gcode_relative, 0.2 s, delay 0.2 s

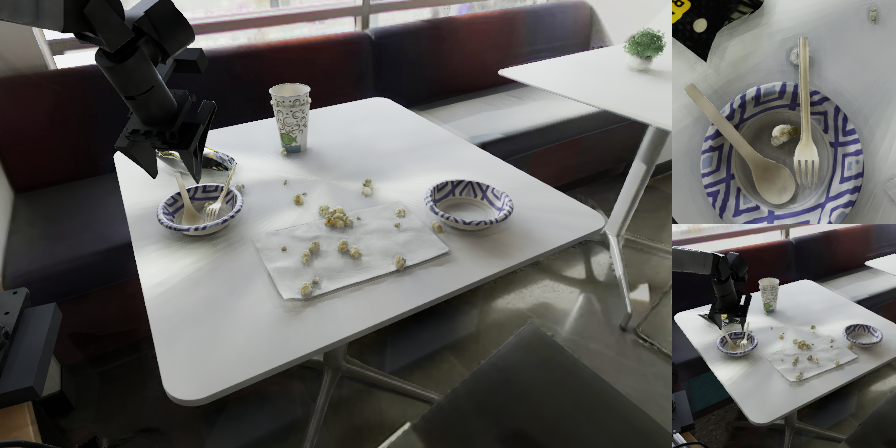R 256 177 123, 23 35 -91, 84 -54 1, 74. Camera 318 -465 443, 24 78 -58, 95 -31 -2

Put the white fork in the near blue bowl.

G91 G1 X0.0 Y-0.4 Z0.8 A0.1 B-0.1 C0.0 S74.0
